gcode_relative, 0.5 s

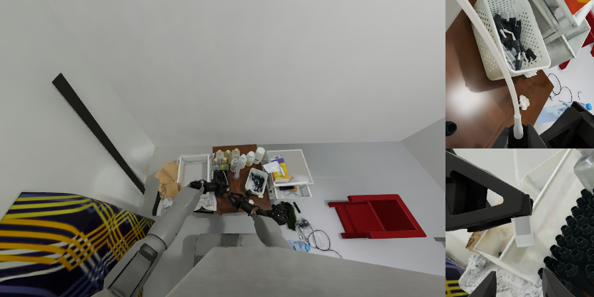R 391 5 159, 61 79 -8, 56 -50 -66, 32. L 442 32 186, 19 -85 -49, -56 -50 66, 13. Base. Camera 160 61 1086, 54 0 -84, -1 -100 0

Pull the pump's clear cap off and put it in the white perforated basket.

T1 G91 G1 X23.0 Y8.8 Z6.6 A0.1 B-0.4 C-0.2 S29.9
T2 G91 G1 X0.0 Y0.0 Z0.0 A0.0 B0.0 C0.0 S7.0
